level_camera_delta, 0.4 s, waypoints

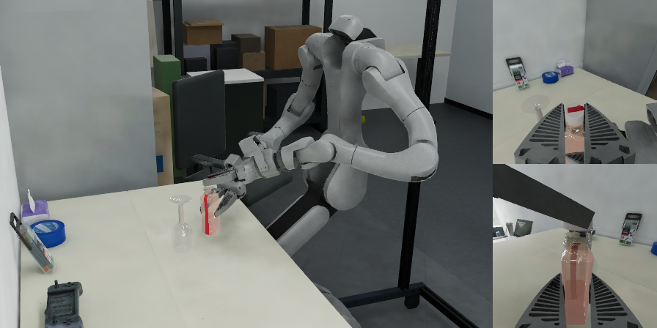R -119 796 1733, -49 31 -82, -86 0 51, 48. L -117 685 1730, -88 38 28, 30 0 95, 36. Camera 898, 0 34 94, 100 0 0

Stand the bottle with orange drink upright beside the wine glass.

R411497623500521500458 L460497465500488501464
